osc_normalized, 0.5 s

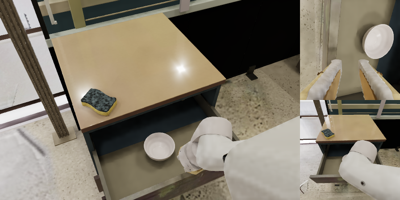R 441 -35 186, 36 4 -93, 93 11 36, 29. Camera 124 230 939, 61 -28 -74, -42 -91 0

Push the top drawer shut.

[-0.352, 0.001, -0.061, -0.003, 0.027, -0.135, 0.88]
